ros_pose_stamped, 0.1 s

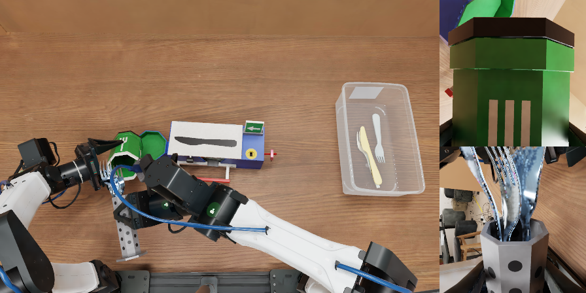R 149 165 223, -9 86 -51, 29 -47 -83, 37. L 307 222 119, 48 -81 -35, 67 8 74, 72. Camera 53 -32 861, 35 1 -94, -1 -100 -1
right_pose: {position: {x: 0.1491, y: 0.1655, z: 0.2227}, orientation: {x: -0.856, y: -0.149, z: -0.034, w: 0.493}}
right_gripper: {position: 0.0365}
left_pose: {position: {x: 0.3075, y: 0.2218, z: 0.1190}, orientation: {x: 0.678, y: 0.463, z: -0.038, w: 0.570}}
left_gripper: {position: 0.0724}

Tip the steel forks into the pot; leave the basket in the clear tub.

right_pose: {position: {x: 0.1491, y: 0.1656, z: 0.2228}, orientation: {x: -0.856, y: -0.149, z: -0.035, w: 0.494}}
right_gripper: {position: 0.0000}
left_pose: {position: {x: 0.3105, y: 0.2200, z: 0.1423}, orientation: {x: 0.685, y: 0.437, z: -0.019, w: 0.583}}
left_gripper: {position: 0.0315}
